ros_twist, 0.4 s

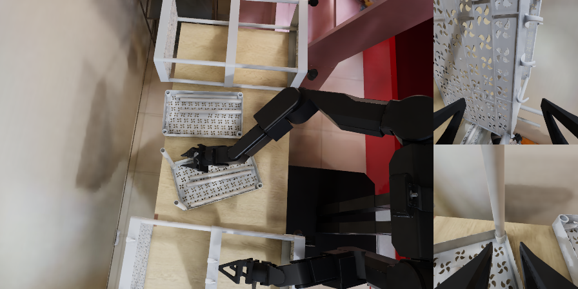R 645 -123 79, 89 10 -44, 12 -99 2, 36. L 441 232 191, 92 0 -38, 38 1 92, 99. Camera 494 122 1285, 3 -26 -97, -99 -11 0

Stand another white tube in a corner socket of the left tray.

right_twist: {linear: {x: -0.130, y: -0.012, z: 0.023}, angular: {x: -0.17, y: 0.69, z: 0.05}}
right_gripper: {position: 0.022}
left_twist: {linear: {x: 0.000, y: 0.000, z: 0.000}, angular: {x: 0.00, y: 0.00, z: 0.00}}
left_gripper: {position: 0.100}
